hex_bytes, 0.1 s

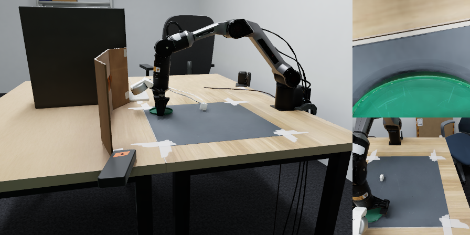R -63 284 974, -7 100 -1, -13 0 99, 99. Camera 300, 0 31 95, 100 0 0

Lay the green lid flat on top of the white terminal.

7FE7FC8048138107FA059
